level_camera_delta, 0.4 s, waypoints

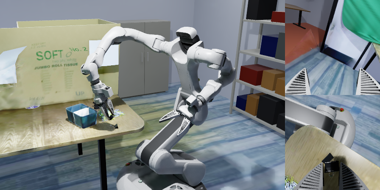R -207 719 1585, 32 94 8, -53 25 -81, 37. L 144 660 1297, -73 38 -57, -68 -30 67, 119. Base. Camera 816, 0 34 94, 100 0 0

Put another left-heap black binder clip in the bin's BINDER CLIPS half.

R498497497500500501476 L500500500 B500500500
